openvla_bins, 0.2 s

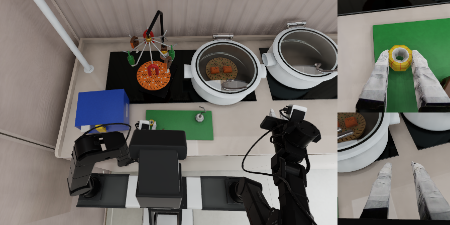R 389 -2 644, 27 -65 71, 96 26 -13, 28. L -83 51 842, 16 -66 73, 99 14 -8, 27. Camera 844, -1 -37 -93

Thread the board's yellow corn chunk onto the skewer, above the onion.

128 128 128 128 128 128 70 134 124 123 116 141 122 41
